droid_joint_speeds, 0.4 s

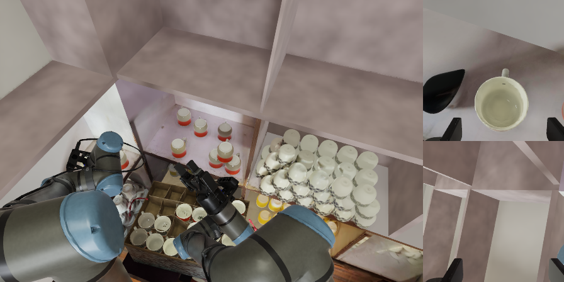R joints -37 -140 -96 98 103 100, 462 189 359, 27 71 65, 25 60 -76, 87. L joints -57 -103 -122 -38 124 -74, 409 597 95, -21 54 -81, 94 34 -2, 87. Camera 80 -20 1002, 59 19 -78, 30 -95 0

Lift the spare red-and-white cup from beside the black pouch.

[0.00, 0.00, 0.00, 0.00, 0.00, 0.00, 0.00, 0.06, -0.06, -0.03, 0.11, -0.04, 0.02, 0.00]
